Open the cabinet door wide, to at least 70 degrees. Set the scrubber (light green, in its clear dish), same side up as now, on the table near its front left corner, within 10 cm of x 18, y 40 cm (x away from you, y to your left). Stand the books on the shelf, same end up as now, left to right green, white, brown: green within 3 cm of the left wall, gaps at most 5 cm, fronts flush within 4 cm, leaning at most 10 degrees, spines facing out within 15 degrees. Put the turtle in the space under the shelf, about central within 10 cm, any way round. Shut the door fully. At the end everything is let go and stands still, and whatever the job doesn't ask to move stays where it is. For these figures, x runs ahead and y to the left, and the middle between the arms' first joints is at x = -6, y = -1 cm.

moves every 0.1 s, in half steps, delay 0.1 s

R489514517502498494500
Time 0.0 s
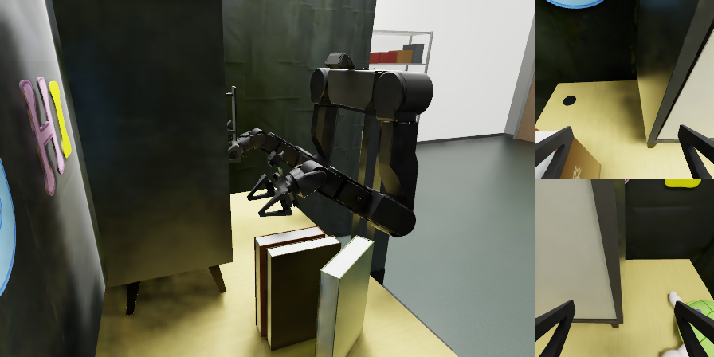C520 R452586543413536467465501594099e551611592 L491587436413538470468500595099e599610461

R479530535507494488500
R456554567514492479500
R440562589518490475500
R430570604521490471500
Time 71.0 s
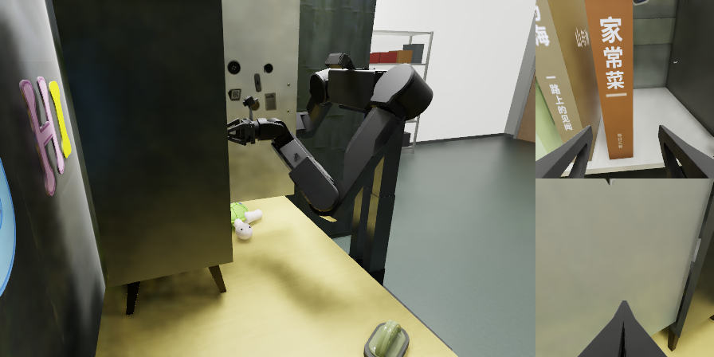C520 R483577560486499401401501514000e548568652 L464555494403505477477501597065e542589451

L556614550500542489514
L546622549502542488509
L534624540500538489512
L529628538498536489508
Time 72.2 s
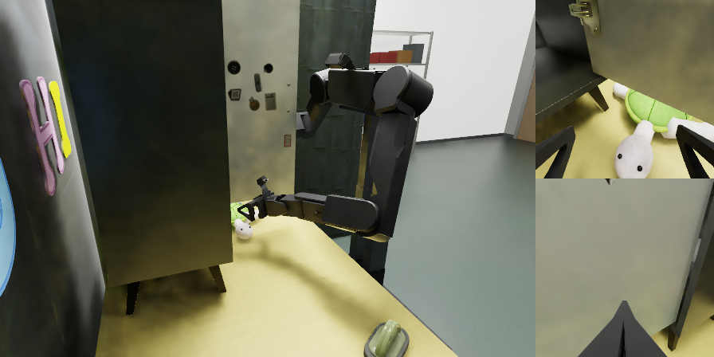C520 R483577560486499401401501514000e548568652 L481628519420527554556499583095e564594435

L496556522495514496500
L497540525497512497500
L498520516499506497500
L497506509
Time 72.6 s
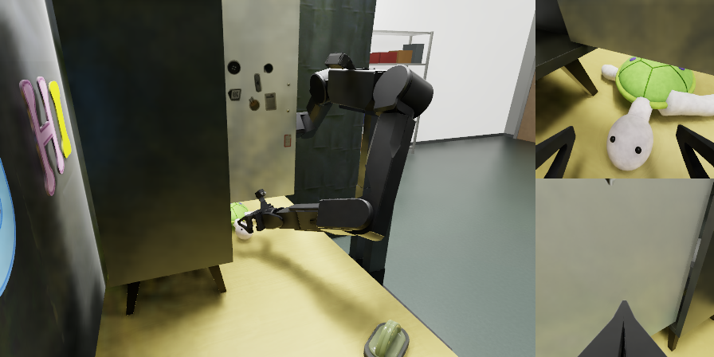C520 R483577560486499401401501514000e548568652 L481639521426532560563501578095e561593437

L498496512
L498494512
L498494512
L498494512
L498496512
L499498508
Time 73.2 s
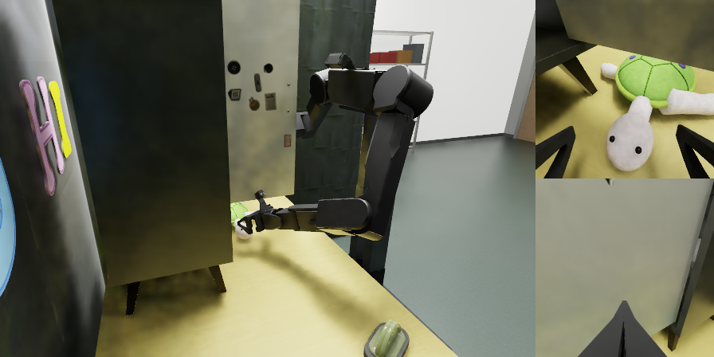C520 R483577560486499401401501514000e548568652 L481640522426532560563500578095e560593437

hold
hold
hold
L494520506
L484538514
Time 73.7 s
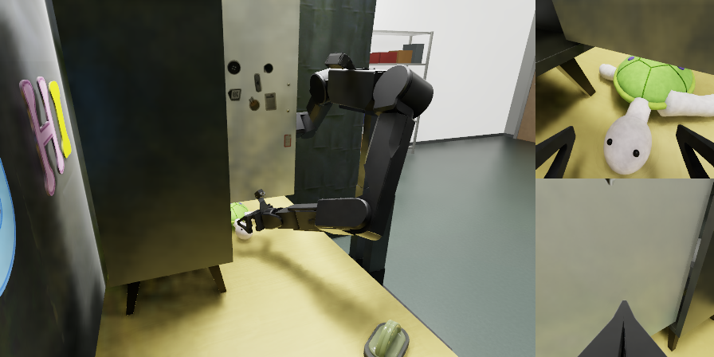C520 R483577560486499401401501514000e548568652 L481640522426531560563500577095e559594439

L480558520
L477564522
L480558514
L483550506
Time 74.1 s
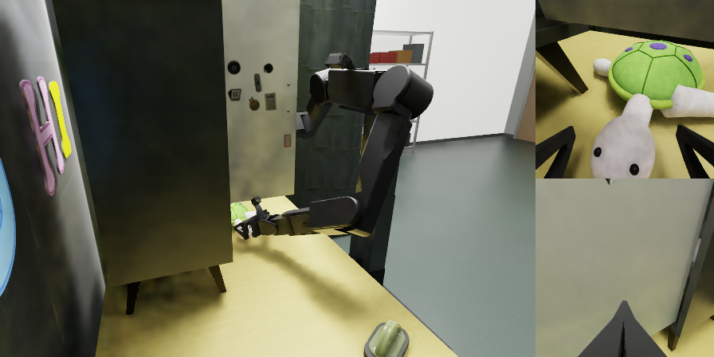C520 R483577560486499401401501514000e548568652 L477649527427530561564499577095e555596446

L487536502
L489530502
L495516502
L499508502
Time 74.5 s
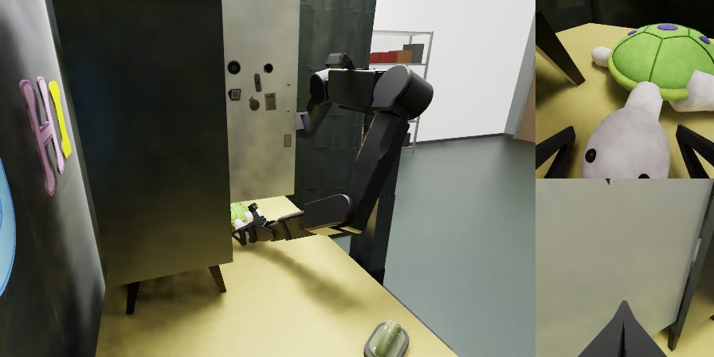C520 R483577560486499401401501514000e548568652 L474656528426531560563500578095e553596452

L500500500499502502460
L502500501500502500460
L499500502500502500460
L500500500499500502460
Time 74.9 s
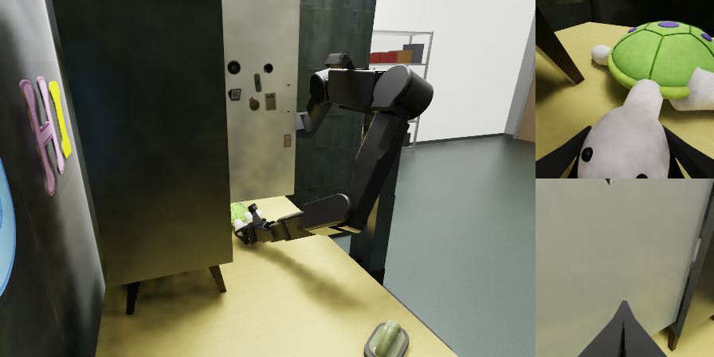C520 R483577560486499401401501514000e548568652 L474656528427531560563499577059e552596452

L500500500500500500460
L501500503500500500460
L501500503500500500460
hold
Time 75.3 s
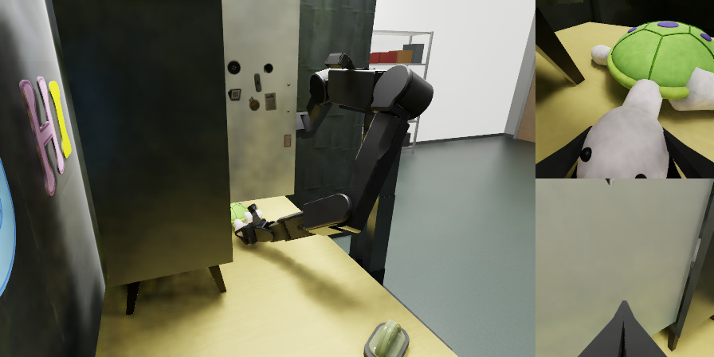C520 R483577560486499401401501514000e548568652 L474656528427531560563500577057e552596452

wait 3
L502484501
L504468501
L525464490
L543464475503498503490
L581482457503496503490
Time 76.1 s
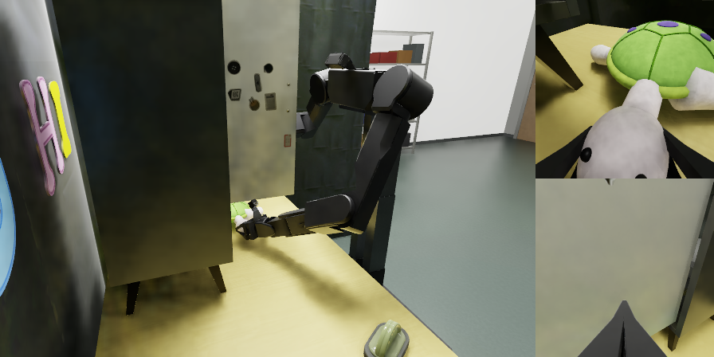C520 R483577560486499401401501514000e548568652 L476652528427533560563501577057e555596449

L611496457504496501490
L632502454505494498490
L632500454504492499490
L630488453506486500490
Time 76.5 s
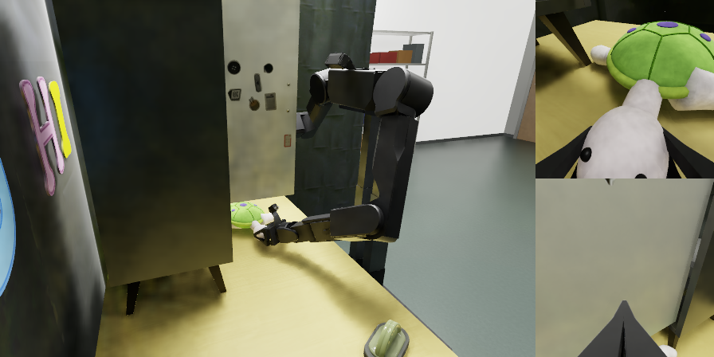C520 R483577560486499401401501514000e548568652 L496653518423532555559502581057e572598438

L628480451506478500490
L619462448506468500490
L609450446504460499490
L585434454506458500490
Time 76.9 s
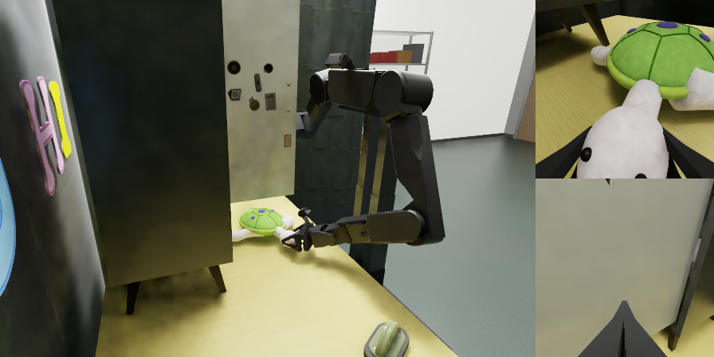C520 R483577560486499401401501514000e548568652 L522650504412533534537503593057e598598432

L567428461509456499490
L531416462506460502490
L509412465506466502490
L472404466506474506490
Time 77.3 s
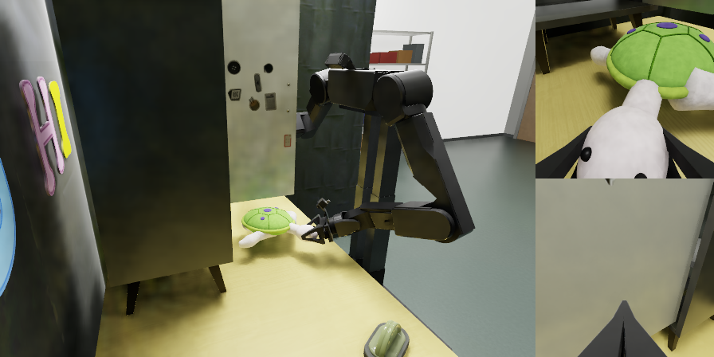C520 R483577560486499401401501514000e548568652 L531640497407535511512502599057e612598433

L448398468506480506490
L440408478504488508490
L431414485504492512490
L446436491505496510490
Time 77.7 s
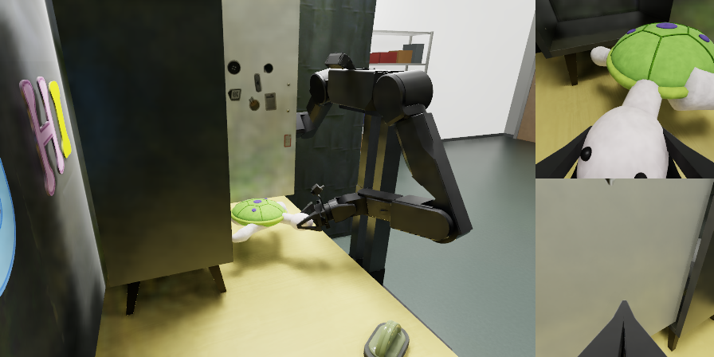C520 R483577560486499401401501514000e548568652 L523626491406535499500503600057e610598433

L462452495504498508490
L479470494
L486476497502500505490
L492482497
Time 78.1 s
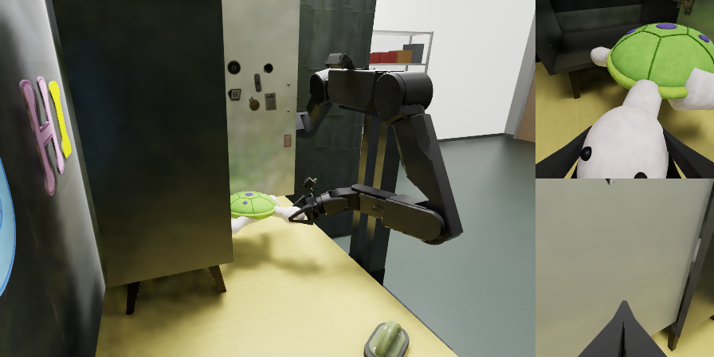C520 R483577560486499401401501514000e548568652 L518621490406533498499502600057e605599433

L492482497
L492482497
L492484497
L495488496
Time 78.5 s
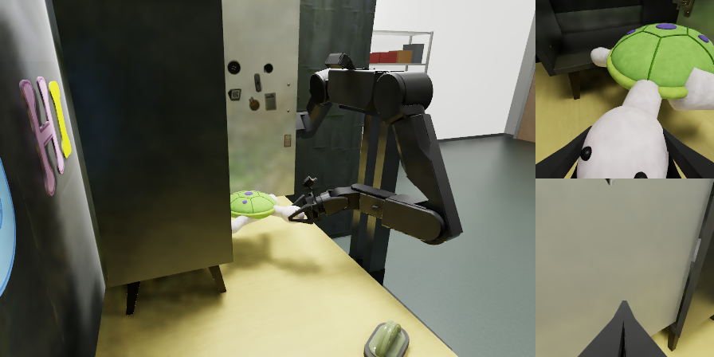C520 R483577560486499401401501514000e548568652 L517620490405532498499501600057e605599433

L497494497
hold
hold
hold
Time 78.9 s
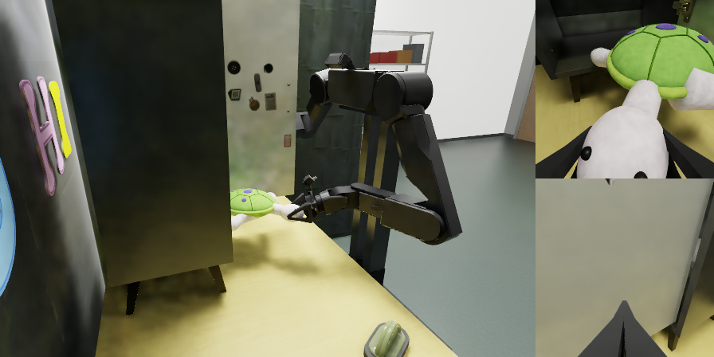C520 R483577560486499401401501514000e548568652 L517619490405531498499501600057e603598432

hold
L477500492
L457500484
L422502468499500504490
L405510463
L395514455495500502490
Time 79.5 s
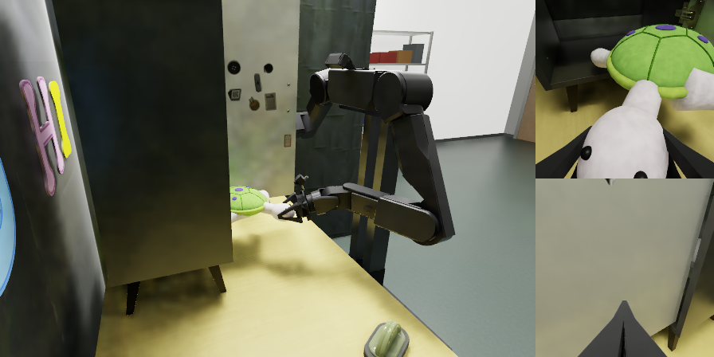C520 R483577560486499401401501514000e548568652 L507617487405530501500498600057e598597430

L392514457
L394516457496500501490
L395518460
L402518464496500499490
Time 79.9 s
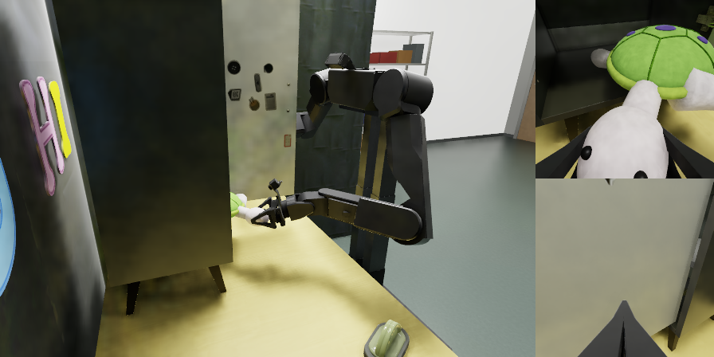C520 R483577560486499401401501514000e548568652 L486617480404528503503499600057e586595428

L407520468
L415520471499498497490
L417522476499500497490
L419520477
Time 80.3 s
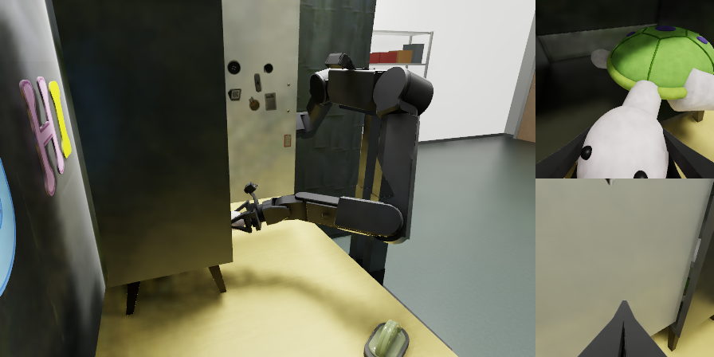C520 R483577560486499401401501514000e548568652 L468618476404527505505499600057e574593429

L418522474
L426522475499498497490
L433522480
L456530480498498495490
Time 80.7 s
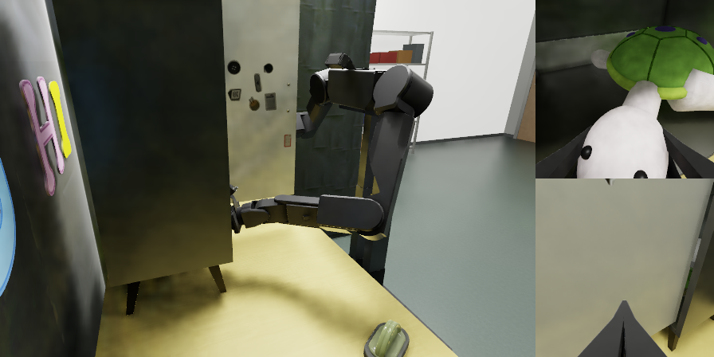C520 R483577560486499401401501514000e548568652 L453619473404526507507500600057e563591431

L472534483
L489530490
L496524494
L498512499
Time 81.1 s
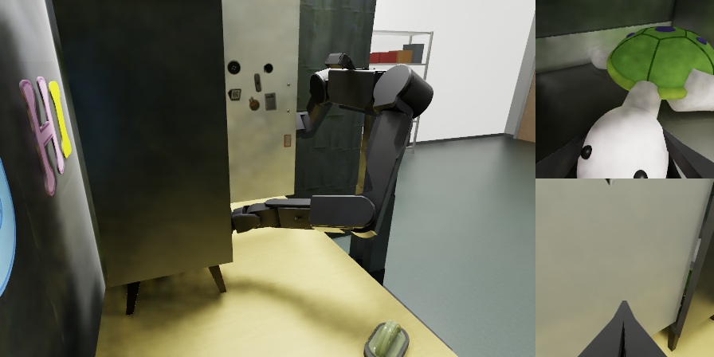C520 R483577560486499401401501514000e548568652 L448622470404527506506501600057e559590433

L497508501
L497508501
L497508501
L497506501
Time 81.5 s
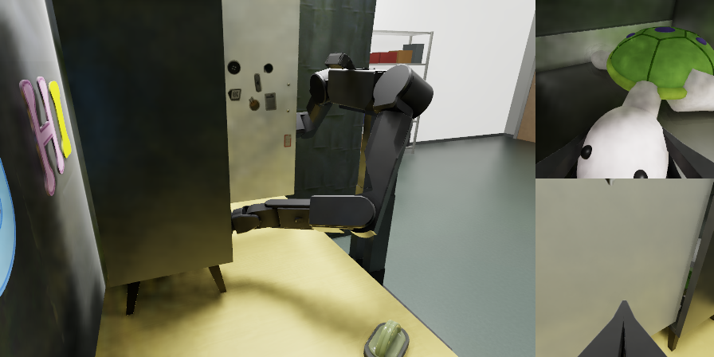C520 R483577560486499401401501514000e548568652 L448623471404528506506501600057e559590433

L501506498
L501506496
L501506496
L501506498
L501506498
L503504499
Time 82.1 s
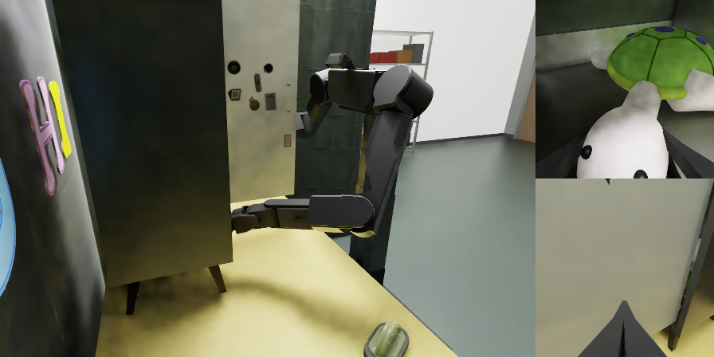C520 R483577560486499401401501514000e548568652 L447623471404528506506500600057e558590433

L503504499
hold
hold
L503504499
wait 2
L501502498500500500540
L500500500500500500540
L501500498500500500534
